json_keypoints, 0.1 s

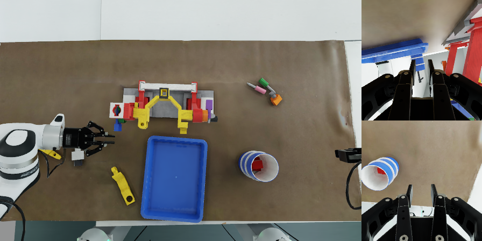R 430 -455 307, -1 0 -100, 9 -100 0, 36. L 478 276 89, -3 -91 -42, 97 -13 20, 22. Camera 459 2 858, 12 0 -99, -1 -100 0
{"right": {"points": [430.5, -454.8, 427.4, 427.3, -426.9, 307.5, 432.2, -482.4, 307.3]}, "left": {"points": [482.3, 385.0, 138.5, 498.8, 273.3, 92.8, 457.8, 278.6, 84.4]}}

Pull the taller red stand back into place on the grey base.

{"right": {"points": [430.5, -454.9, 427.6, 427.3, -426.9, 307.7, 432.2, -482.7, 307.6]}, "left": {"points": [555.8, 382.6, 130.0, 584.2, 270.1, 92.8, 543.3, 271.6, 81.4]}}
